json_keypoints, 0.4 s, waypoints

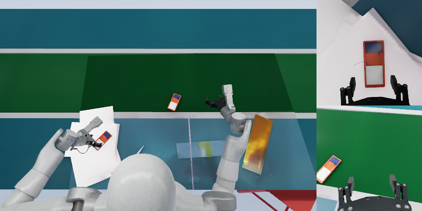R 561 -327 189, 78 22 -59, 25 -97 -2, 71. L 332 346 77, 26 -20 -94, -62 -79 -1, 71. Camera 37 -26 1227, 42 1 -91, 3 -100 0
{"right": {"points": [467.2, -353.1, 259.5, 549.3, -283.4, 189.8, 572.0, -371.1, 187.8]}, "left": {"points": [300.0, 369.9, 190.6, 303.9, 310.1, 77.2, 359.7, 381.4, 77.6]}}

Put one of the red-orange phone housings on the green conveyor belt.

{"left": {"points": [296.4, 374.6, 182.7, 296.3, 316.7, 68.2, 353.8, 386.7, 68.7]}}
